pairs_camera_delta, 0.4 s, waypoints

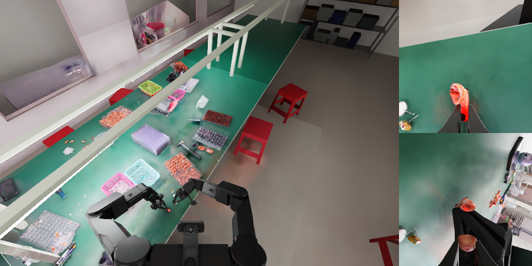R -159 440 1150, -69 72 0, -20 -19 -96, 13. L -211 489 1156, 70 69 18, -59 71 -39, 6. Camera 1215, 1 -66 -75

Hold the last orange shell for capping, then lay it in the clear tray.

R: position x=-11 y=+4 z=-2 rotation rx=+0.2 ry=-0.5 rz=-0.5 grip=-4 | L: position x=+5 y=-14 z=+1 rotation rx=+1.4 ry=+0.4 rz=+0.7 grip=-6
